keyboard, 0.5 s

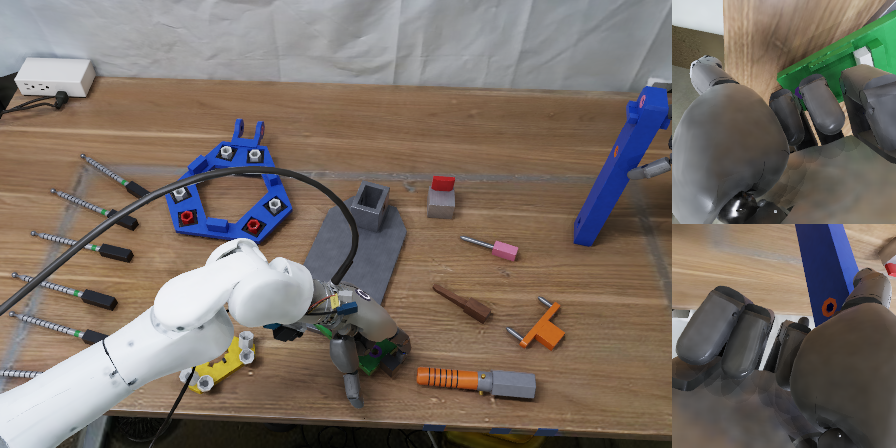R 453 653 632, -49 86 13, -25 0 -97, 65, tips -37 -130 237, -36 -209 239, -7 -141 131, 15 -145 126, 32 -144 124. L 55 815 357, -1 95 -31, 59 25 77, 88, tips -58 113 238, -60 214 238, -18 134 146, 1 139 144, 16 150 121. Camera 853, 0 79 61, 100 -1 0

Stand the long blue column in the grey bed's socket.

L> a52 s37 z2
